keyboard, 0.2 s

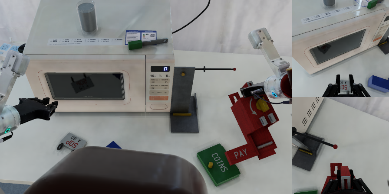R 298 760 648, -18 78 61, 94 -6 35, 18. L -250 697 547, 36 58 73, 90 0 -44, 20. Camera 939, 0 78 63, 100 0 0

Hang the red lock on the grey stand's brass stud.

R> a18 r25 s7 i7 e2 j1 x18
